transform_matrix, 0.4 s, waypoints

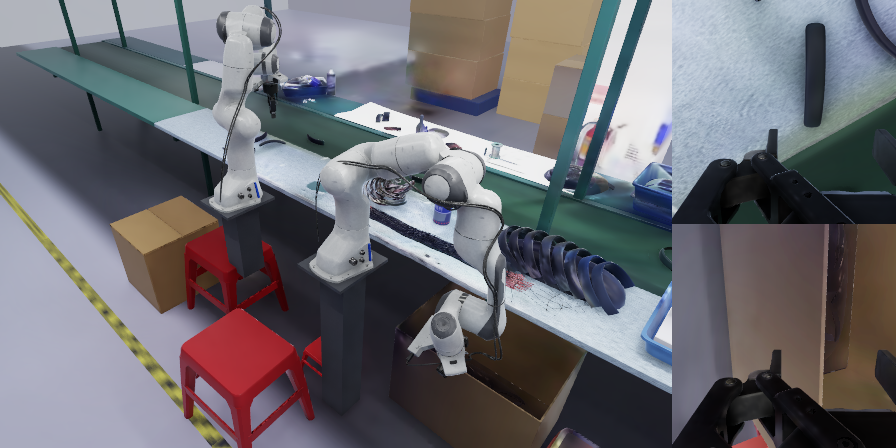R 63 -716 493, 47 4 -88, 88 -2 47, 70. L 432 640 910, 0 0 -100, 54 84 0, 70. Camera -917 -1127 1675, 60 59 -54, 70 -71 0
right matrix: -0.004 0.883 0.470 0.063 0.999 -0.018 0.043 -0.716 0.046 0.469 -0.882 0.493; gripper: 0.070
left matrix: -0.840 0.543 0.003 0.432 0.543 0.840 0.001 0.640 -0.002 0.002 -1.000 0.910; gripper: 0.070

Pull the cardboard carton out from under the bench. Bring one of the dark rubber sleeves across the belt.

right matrix: 0.004 0.878 0.478 0.065 1.000 -0.005 0.001 -0.727 0.004 0.478 -0.878 0.479
left matrix: -0.841 0.542 0.004 0.432 0.542 0.841 0.001 0.640 -0.003 0.003 -1.000 0.910
